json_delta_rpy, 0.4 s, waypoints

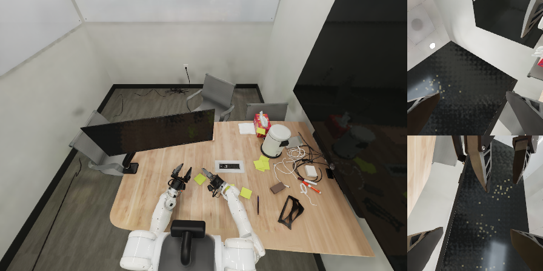R 509 -30 210, 57 79 24, -44 5 90, 80. L 497 94 253, 78 -45 44, 13 -57 -81, 80. Camera -68 -68 1246, 65 4 -76, 6 -100 -1

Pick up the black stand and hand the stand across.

{"right": {"position": {"x": -10.6, "y": -32.4, "z": -7.1}, "rotation": {"roll": -3.8, "pitch": 3.0, "yaw": -2.3}}}
